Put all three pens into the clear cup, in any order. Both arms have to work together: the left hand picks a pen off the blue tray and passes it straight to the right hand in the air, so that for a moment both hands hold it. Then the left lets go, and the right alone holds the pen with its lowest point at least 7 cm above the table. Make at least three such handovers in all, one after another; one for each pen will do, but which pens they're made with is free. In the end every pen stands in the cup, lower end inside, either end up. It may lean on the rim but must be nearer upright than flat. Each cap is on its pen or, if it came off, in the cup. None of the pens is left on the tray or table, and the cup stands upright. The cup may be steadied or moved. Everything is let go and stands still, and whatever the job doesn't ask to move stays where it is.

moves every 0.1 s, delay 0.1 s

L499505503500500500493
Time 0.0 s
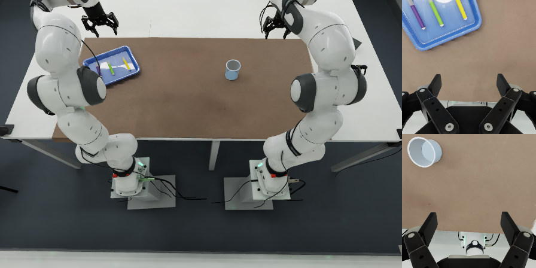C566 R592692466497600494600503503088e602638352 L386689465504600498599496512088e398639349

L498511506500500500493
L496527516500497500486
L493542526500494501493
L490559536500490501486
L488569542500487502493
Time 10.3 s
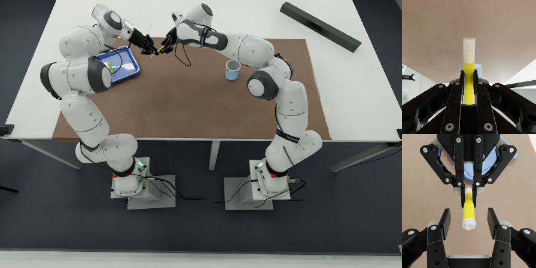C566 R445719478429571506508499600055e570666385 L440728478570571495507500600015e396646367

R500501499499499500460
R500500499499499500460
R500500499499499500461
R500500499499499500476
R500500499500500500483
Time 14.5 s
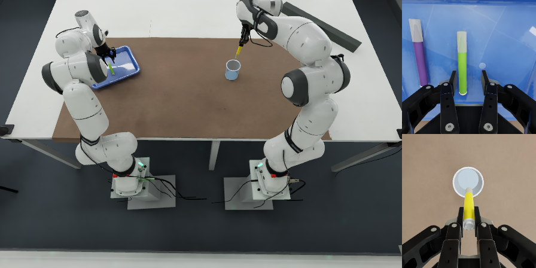C566 R555712480488599502509499600017e596642362 L354765492501600500587499549042e384658383

R504499495 L495501497
R502500498 L497501497
hold
R497501502
R497501502
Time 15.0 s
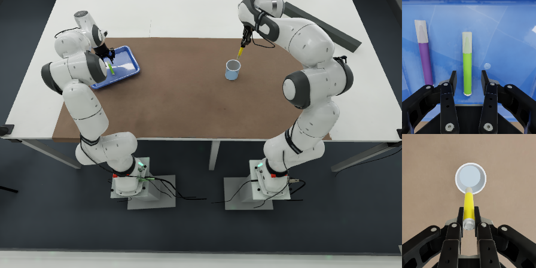C566 R557712478489599503507498600017e597641360 L352766491500600499588500548042e384658383

R498500502
R499500503
R499500503
R499500502
R498500502
R498500502
R498500502
R498500502
R498500502
R498500502
R499500502
R499500502
hold
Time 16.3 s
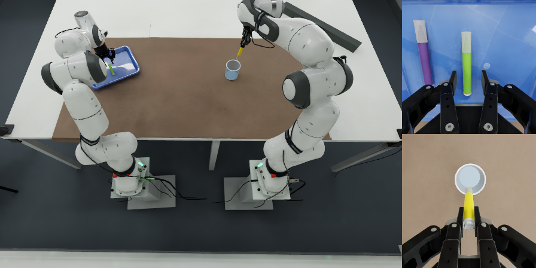C566 R557712478488599503507498600017e597641360 L352766491500600499588500547042e384658383

hold
hold
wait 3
R500510498 L499504500
R500520498 L498509500
R500539498 L497516500
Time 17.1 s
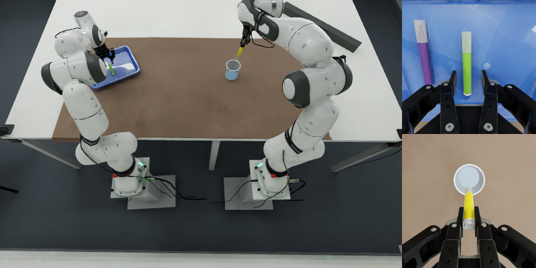C566 R557713479488599503507498600017e597642361 L352766491500600499588500547042e384658383

R500555497 L497522501
R500565496 L498523502
R500569495 L498523504
R501562494 L498520505
R501554494 L498516506
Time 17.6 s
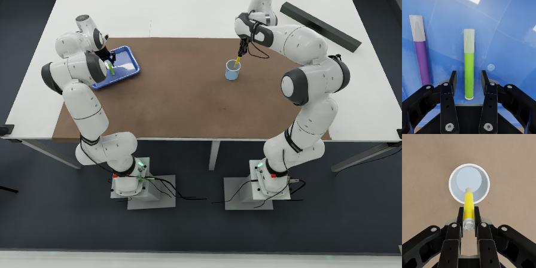C566 R556733479488599502508499600017e596643364 L352771489501600499588500548042e383659383

R501540495 L498512506
R501529495 L498509506
R501518496 L498507506
R501511496 L498507506
R501506496 L498507506
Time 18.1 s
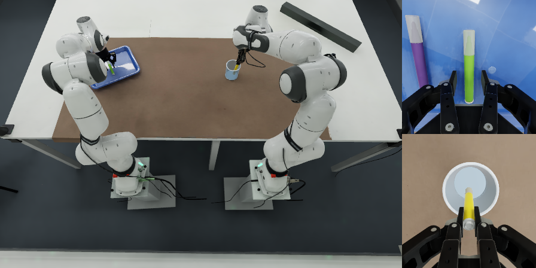C566 R556747479488599502509500600017e596645368 L352773489500600499588500548042e383660384

R501504496 L498505505
R501503496 L498503505501500500460
R501502496 L499500504501500500460
R501502496501498499519 L499498503500500500460
R501500496501499499519 L499498501500500500476
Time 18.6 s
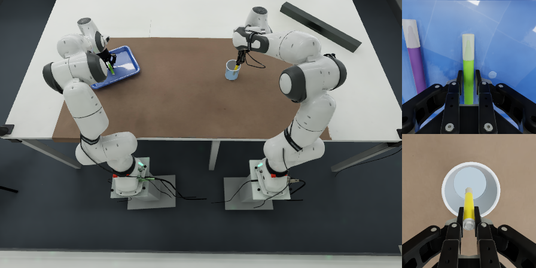C566 R556748479488599502508499600017e596645368 L352775491500600500588500547019e383661385

R501499496501499499519 L500498500500500500485
R502497497500500499512 L500499499499500500485
R502491497 L500500498499500500485
R502486498
R502471498 L501493498
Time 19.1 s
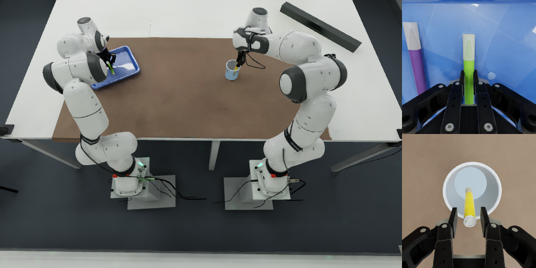C566 R556747479488599503507498600036e596644366 L351774491500600500588500547015e383661385

R502458497 L500487498
R498442498499500501500 L501468498499499499490
R493431499499500503500 L502451497498498498490
R478432500499501507520 L511432494495490493490
R464436500498501511520 L519419491492483488490
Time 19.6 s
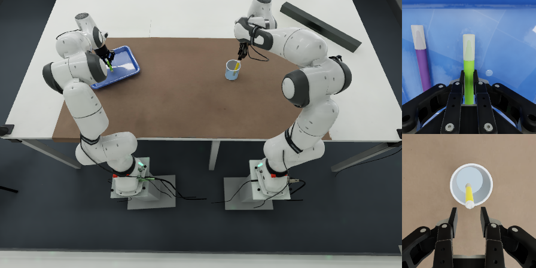C566 R556730478487599505506496600036e596642361 L351767492501600499588500548015e383660385

R448449500498501514519 L536419488490476484490
R438459501497501515507 L549426488489473482490
R431470502497501515500 L564442487488471481490
R427476502497501515500 L574455487488471480490
R424483504497501516500 L581468485487471480490
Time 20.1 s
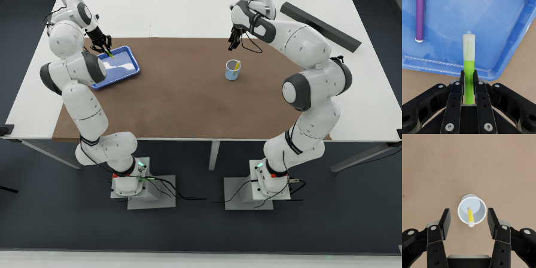C566 R537711476472596506506495600055e595641358 L365740488523597489570491571015e384658382

R422488508497502516500 L584475483486471480490
R421491511497502516500 L586479481486471481490
R420492512497502517500 L588482478486471481490
R419492512497502517500 L589484475485471481490
R420492511497502517500 L589485473485471481490
